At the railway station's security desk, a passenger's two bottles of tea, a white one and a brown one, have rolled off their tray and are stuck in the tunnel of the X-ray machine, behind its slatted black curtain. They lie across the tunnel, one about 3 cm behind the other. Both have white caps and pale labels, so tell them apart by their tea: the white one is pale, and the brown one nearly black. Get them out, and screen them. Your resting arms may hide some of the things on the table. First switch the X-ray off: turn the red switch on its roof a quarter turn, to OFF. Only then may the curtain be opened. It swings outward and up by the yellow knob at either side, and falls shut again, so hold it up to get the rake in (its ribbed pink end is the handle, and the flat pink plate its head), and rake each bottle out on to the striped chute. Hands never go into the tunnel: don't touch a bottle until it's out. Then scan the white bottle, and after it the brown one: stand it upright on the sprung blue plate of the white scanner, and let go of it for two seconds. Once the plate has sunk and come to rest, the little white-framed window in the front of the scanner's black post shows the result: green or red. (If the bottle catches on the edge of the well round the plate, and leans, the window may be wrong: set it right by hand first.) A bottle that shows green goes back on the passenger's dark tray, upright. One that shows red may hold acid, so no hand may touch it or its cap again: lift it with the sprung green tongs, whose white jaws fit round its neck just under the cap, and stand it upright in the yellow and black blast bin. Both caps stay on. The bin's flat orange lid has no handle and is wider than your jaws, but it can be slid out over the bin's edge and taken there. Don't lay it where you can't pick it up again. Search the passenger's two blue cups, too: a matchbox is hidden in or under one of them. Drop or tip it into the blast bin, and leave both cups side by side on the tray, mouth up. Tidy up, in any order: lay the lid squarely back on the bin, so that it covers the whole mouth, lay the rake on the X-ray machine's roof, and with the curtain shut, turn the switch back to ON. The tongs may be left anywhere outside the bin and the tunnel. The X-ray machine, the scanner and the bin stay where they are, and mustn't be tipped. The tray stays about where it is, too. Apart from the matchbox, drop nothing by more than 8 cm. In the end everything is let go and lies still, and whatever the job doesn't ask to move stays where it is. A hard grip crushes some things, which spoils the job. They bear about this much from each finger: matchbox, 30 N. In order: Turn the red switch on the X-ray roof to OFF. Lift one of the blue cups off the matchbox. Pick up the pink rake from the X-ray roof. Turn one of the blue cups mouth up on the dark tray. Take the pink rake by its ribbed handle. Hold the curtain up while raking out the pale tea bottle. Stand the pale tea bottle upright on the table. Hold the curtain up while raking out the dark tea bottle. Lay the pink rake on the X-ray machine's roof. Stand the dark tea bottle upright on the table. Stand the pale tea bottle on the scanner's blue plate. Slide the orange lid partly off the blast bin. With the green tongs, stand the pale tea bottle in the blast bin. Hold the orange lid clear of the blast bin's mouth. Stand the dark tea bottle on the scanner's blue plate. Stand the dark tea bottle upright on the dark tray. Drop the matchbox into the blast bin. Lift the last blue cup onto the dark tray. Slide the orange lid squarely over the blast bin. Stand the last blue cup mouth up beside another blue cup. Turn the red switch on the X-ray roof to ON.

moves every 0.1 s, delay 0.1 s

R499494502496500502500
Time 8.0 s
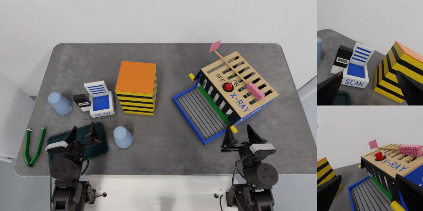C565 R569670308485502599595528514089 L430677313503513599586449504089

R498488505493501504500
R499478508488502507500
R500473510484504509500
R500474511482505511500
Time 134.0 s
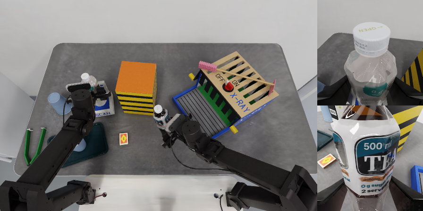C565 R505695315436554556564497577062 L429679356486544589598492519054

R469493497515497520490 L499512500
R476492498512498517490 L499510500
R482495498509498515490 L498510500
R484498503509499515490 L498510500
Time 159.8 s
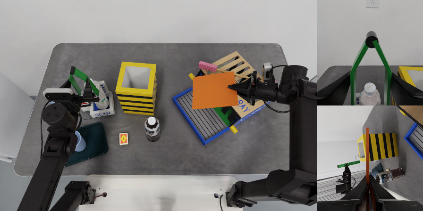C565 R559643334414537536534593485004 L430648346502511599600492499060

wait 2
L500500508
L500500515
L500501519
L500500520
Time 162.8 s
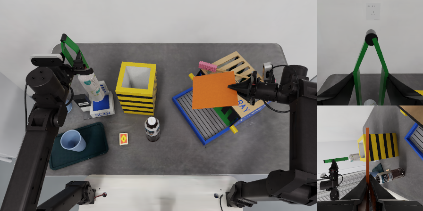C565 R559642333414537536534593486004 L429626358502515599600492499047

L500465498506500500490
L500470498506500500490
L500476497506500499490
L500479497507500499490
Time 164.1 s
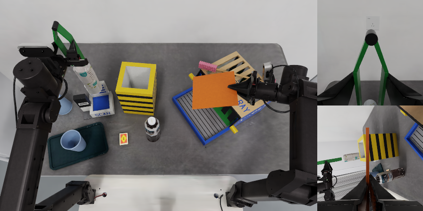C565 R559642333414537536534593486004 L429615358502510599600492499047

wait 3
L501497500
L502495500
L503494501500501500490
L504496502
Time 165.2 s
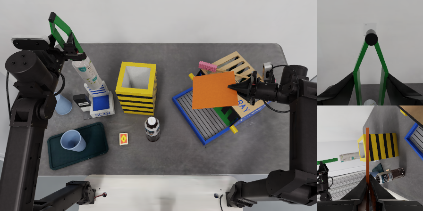C565 R559642333414537536534593486004 L432606358506508600600492495047

L522477504498509500490
L527478505497510501490
L533485506496510501490
L536492506496510501490
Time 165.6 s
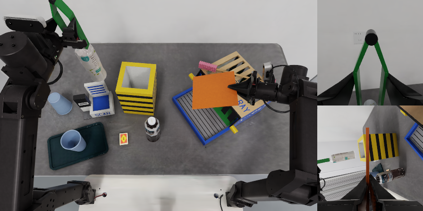C565 R559642333414537536534593486004 L438594359515507599599491486047

L523502505496506501490
L524507505497505501490
L530507506497505501490
L530506506498505501490
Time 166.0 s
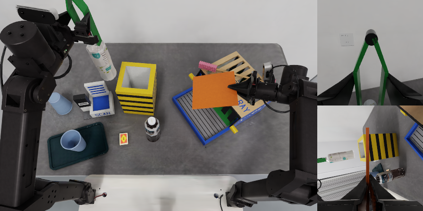C565 R559642333414537536534593486004 L451591360525508596597492475047

L532507506498506501490
L534507506499506501490
L529507506499505501490
L529506506499505500490
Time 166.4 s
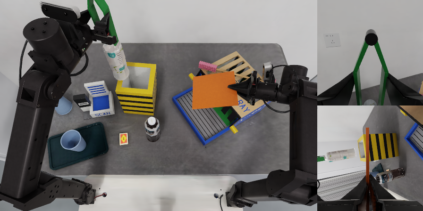C565 R559642333414537536534593486004 L462591361533509594594492468047

L530504506499505500490
L528507506499504500490
L523511506499504501490
L514518506
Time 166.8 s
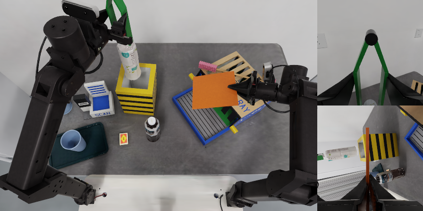C565 R559642333414537536534593486004 L475592362541509591591491460047

L508523507
L505530506
L504531505
L504532504
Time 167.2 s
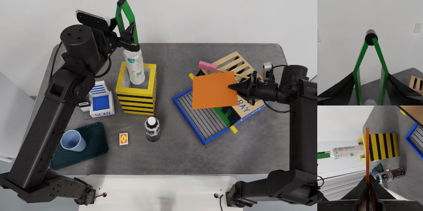C565 R559642333414537536534593486004 L478602364542511590591491459047

L504535504
L502523503
L501522502
L500526501
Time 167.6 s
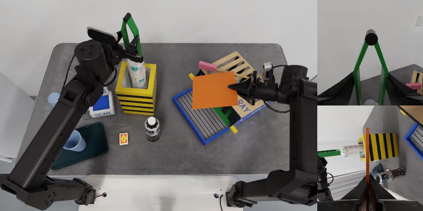C565 R559642333414537536534593486004 L479614365542512590591491459047

L500529501
L500533502
L500534501
L500528501
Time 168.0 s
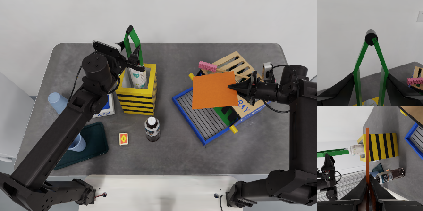C565 R559642333414537536534593486004 L480625365542512590591491459047

L499530501
L499532501
L499525501
L500524501
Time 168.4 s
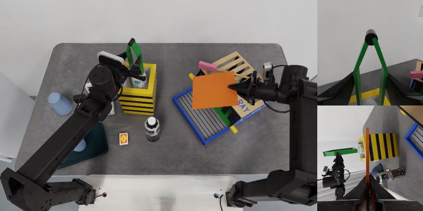C565 R559642333414537536534593486004 L479638365542511590591491459047

L501525502
L501526502
L500524502
L500519501
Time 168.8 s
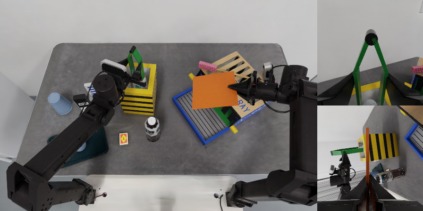C565 R559642333414537536534593486004 L479647365541510590591491459047

L500517502
L500517502
L500516501
L500511501
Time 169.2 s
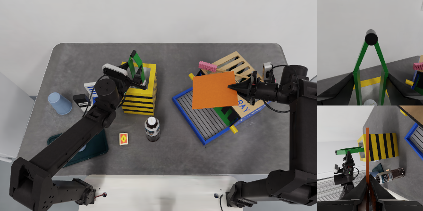C565 R559642333414537536534593486004 L479652365541510591591491459047

L500507501
L500506501499500501514
L500506501499500501511
L500507501499500501508
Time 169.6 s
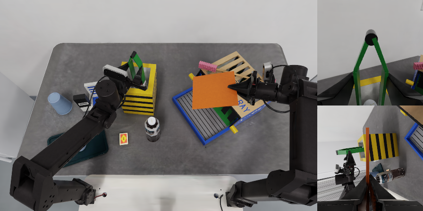C565 R559642333414537536534593486004 L479651365541507591591491459054

L500518500495500503500
L500520500494500503500
L500516500495500502500
L500507500497500502500
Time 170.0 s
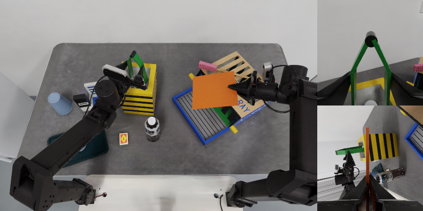C565 R559642333414537536534593486004 L479651365541508591591491459060

L500500500
L500489500
L500479500
L500468499
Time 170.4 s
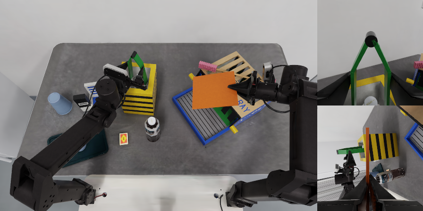C565 R559642333414537536534593486004 L479651366541511591591492460060

L500462498
L499464498
L500468498
L500483498
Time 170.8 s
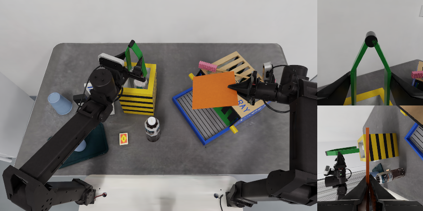C565 R559642333414537536534593486004 L479638366541509591591492459060

L500494498
hold
hold
L501498499
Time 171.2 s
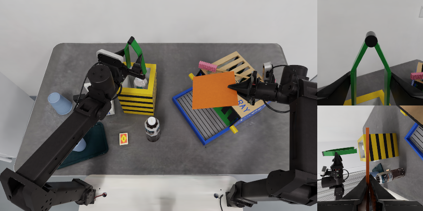C565 R559642333414537536534593486004 L479635366541510591591492459060

L501498499
L500498499
L500498500
hold
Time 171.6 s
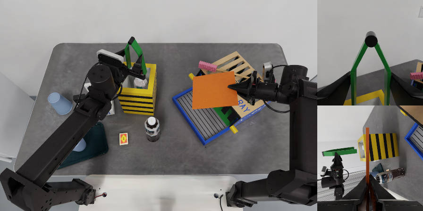C565 R559642333414537536534593486004 L479635365542510590591492459060

hold
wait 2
L497502493497501502500
L495504486495502504500
L491506474492504509500
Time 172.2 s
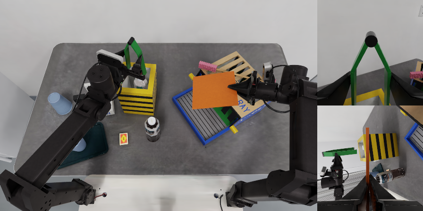C565 R559642333414537536534593486004 L479635364542512590591492459060

L489510467490506512500
L492510474491505510500
L492511473491505511500
L490513469490506513500
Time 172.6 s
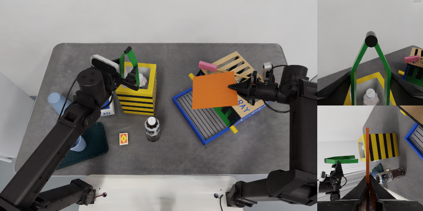C565 R559642333414537536534593486004 L475637353544526586589498455060

L490510470491506511500
L490510470491507511500
L490513467490508513500
L491512471491507511500
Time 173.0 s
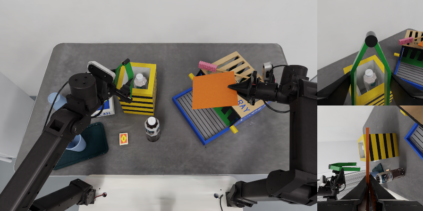C565 R559642333414537536534593486004 L471640342545542579585504448060

L492514470491507512500
L492517467490508514500
L493514473492507511500
L494517473492508511500
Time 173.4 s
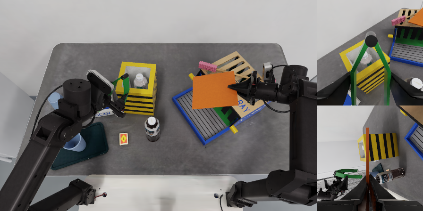C565 R559642333414537536534593486004 L468643331545555570580510441060

L495521470491510513500
L497516476493508510500
L498518477492508511500
L498523475491509513500
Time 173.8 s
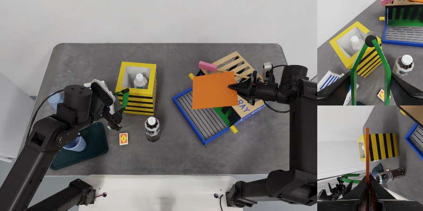C565 R559642333414537536534593486004 L465649322542568560573514433060

L498520480493507510500
L499524481492507511500
L501529479491509513500
L500525482492508511500
